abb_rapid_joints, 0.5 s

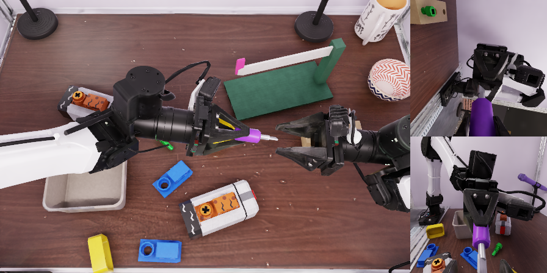R joints 23 93 24 80 -63 8, 240 -136 213, 7 100 7, 100 -7 3, 41. L joints -49 108 66 29 43 -84, 248 -62 214, -6 -98 -17, 6 -17 98, 22. Camera 3 0 723, 43 0 -90, 0 -100 0
T_ROB_R: MoveAbsJ [22.7,93.3,23.7,80.2,-62.8,7.6], vmax, fine, tool0;
T_ROB_R: g_MoveTo 40.7;
T_ROB_L: MoveAbsJ [-49.1,108.1,65.6,28.9,43.3,-84.4], vmax, fine, tool0;
T_ROB_L: g_MoveTo 21.7;

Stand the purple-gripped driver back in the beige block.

T_ROB_R: MoveAbsJ [21.4,93.8,25.1,81.8,-63.5,9.0], vmax, fine, tool0;
T_ROB_R: g_MoveTo 40.9;
T_ROB_L: MoveAbsJ [-47.9,110.4,66.2,36.2,46.2,-82.7], vmax, fine, tool0;
T_ROB_L: g_MoveTo 0.0;
